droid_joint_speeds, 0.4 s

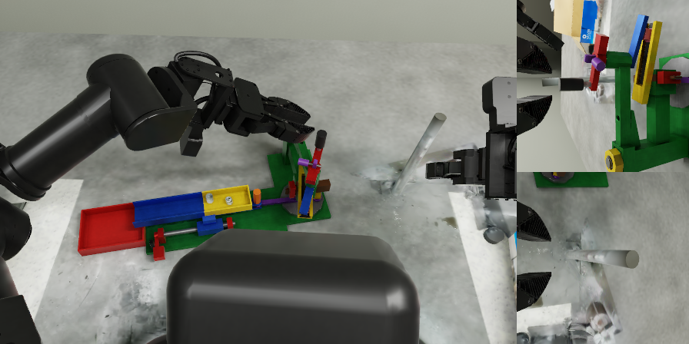R joints -149 -85 144 -127 -137 37 -53, 441 -310 212, 54 4 -84, 1 -100 -4, 36. L joints -69 41 -55 -108 -120 -50 29, 493 -45 274, 18 -84 -50, 98 21 0, 26. Camera -20 18 833, 59 2 -81, 4 -100 0

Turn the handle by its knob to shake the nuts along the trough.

[0.00, 0.00, 0.00, 0.00, 0.00, 0.00, 0.00, 0.65, 0.06, -0.09, -0.06, 0.06, -0.08, 0.06, -0.04, 0.57]
